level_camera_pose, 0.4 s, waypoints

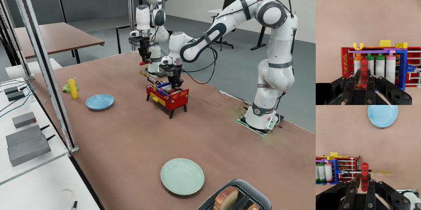R -91 518 1355, 1 100 0, -59 1 81, 21. L 107 625 1149, 0 100 0, -59 0 81, 21. Camera 806, 0 55 84, 100 0 0
R477630589501600500441501581021 L527656537500600500441500581021

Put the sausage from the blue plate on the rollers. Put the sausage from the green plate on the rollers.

R477630589501600500441501581000 L527656537500600500441500581031
